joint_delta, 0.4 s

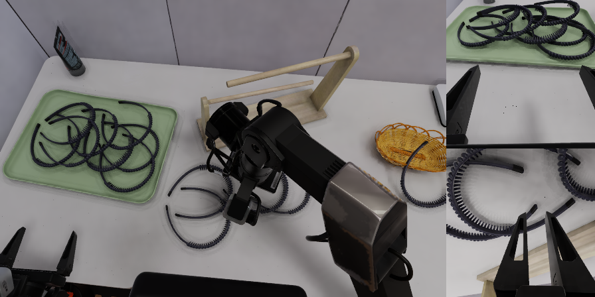R joints 48 130 -125 76 -6 -115, 291 -34 68, 13 3 -99, 28 96 7, 16. L joints 0 0 0 3 3 0, 127 338 95, 99 4 -13, 4 -100 0, 94. Camera 67 -3 657, 44 5 -89, 11 -99 0

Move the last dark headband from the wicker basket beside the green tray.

R335361679405500618501
